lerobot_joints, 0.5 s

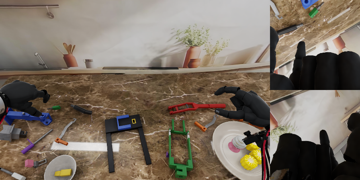R joints -102 -50 92 -94 -21 -29 -10, 469 -278 236, 27 95 -12, -95 24 -21, 47, tips -8 -118 205, 7 -175 197, -25 -133 94, -8 -135 88, 8 -125 80. L joints 80 -35 -74 -92 55 -15 -16, 513 345 156, 4 -33 -94, 100 0 4, 41, tips -18 122 203, -4 171 195, -23 131 94, -13 128 84, 4 124 76. Camera 160 -10 625, 69 0 -73, 0 -100 0
{"right_j1.pos": -101.6, "right_j2.pos": -50.5, "right_j3.pos": 92.0, "right_j4.pos": -93.7, "right_j5.pos": -20.6, "right_j6.pos": -29.0, "right_j7.pos": -9.7, "right_grip.pos": 47, "right_thumb_x.pos": -8.2, "right_thumb_y.pos": -117.7, "right_thumb_z.pos": 204.8, "right_index_x.pos": 7.2, "right_index_y.pos": -175.4, "right_index_z.pos": 197.2, "right_middle_x.pos": -25.5, "right_middle_y.pos": -133.3, "right_middle_z.pos": 93.9, "right_ring_x.pos": -7.9, "right_ring_y.pos": -135.4, "right_ring_z.pos": 87.9, "right_little_x.pos": 8.3, "right_little_y.pos": -124.7, "right_little_z.pos": 79.9, "left_j1.pos": 80.1, "left_j2.pos": -34.5, "left_j3.pos": -74.1, "left_j4.pos": -92.0, "left_j5.pos": 55.3, "left_j6.pos": -15.2, "left_j7.pos": -16.4, "left_grip.pos": 43, "left_thumb_x.pos": -17.7, "left_thumb_y.pos": 122.2, "left_thumb_z.pos": 202.6, "left_index_x.pos": -4.2, "left_index_y.pos": 171.3, "left_index_z.pos": 195.0, "left_middle_x.pos": -22.7, "left_middle_y.pos": 130.7, "left_middle_z.pos": 94.1, "left_ring_x.pos": -13.1, "left_ring_y.pos": 128.4, "left_ring_z.pos": 84.4, "left_little_x.pos": 4.4, "left_little_y.pos": 123.7, "left_little_z.pos": 75.9}

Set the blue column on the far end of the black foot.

{"right_j1.pos": -101.6, "right_j2.pos": -50.5, "right_j3.pos": 92.0, "right_j4.pos": -93.7, "right_j5.pos": -20.6, "right_j6.pos": -29.0, "right_j7.pos": -9.7, "right_grip.pos": 47, "right_thumb_x.pos": -8.2, "right_thumb_y.pos": -117.6, "right_thumb_z.pos": 204.8, "right_index_x.pos": 7.2, "right_index_y.pos": -175.4, "right_index_z.pos": 197.2, "right_middle_x.pos": -25.5, "right_middle_y.pos": -133.3, "right_middle_z.pos": 93.9, "right_ring_x.pos": -7.9, "right_ring_y.pos": -135.4, "right_ring_z.pos": 87.9, "right_little_x.pos": 8.3, "right_little_y.pos": -124.7, "right_little_z.pos": 79.9, "left_j1.pos": 71.0, "left_j2.pos": -34.5, "left_j3.pos": -68.0, "left_j4.pos": -84.4, "left_j5.pos": 67.1, "left_j6.pos": -19.2, "left_j7.pos": -17.6, "left_grip.pos": 41, "left_thumb_x.pos": -17.7, "left_thumb_y.pos": 122.2, "left_thumb_z.pos": 202.6, "left_index_x.pos": -4.2, "left_index_y.pos": 171.3, "left_index_z.pos": 195.0, "left_middle_x.pos": -22.8, "left_middle_y.pos": 130.7, "left_middle_z.pos": 94.1, "left_ring_x.pos": -13.1, "left_ring_y.pos": 128.4, "left_ring_z.pos": 84.4, "left_little_x.pos": 4.4, "left_little_y.pos": 123.7, "left_little_z.pos": 75.9}
